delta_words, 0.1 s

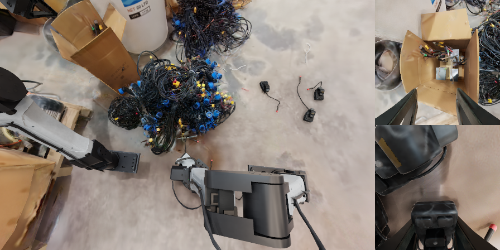R 18 716 -65, 3 100 1, 66 -3 75, 41. L -432 273 433, 15 85 51, 67 29 -68, 50. Camera 738, -4 97 24, 100 4 0

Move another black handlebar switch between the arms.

R left 5 near 2 tipnear 1 tipleft 1 close 41 L right 0 open 1
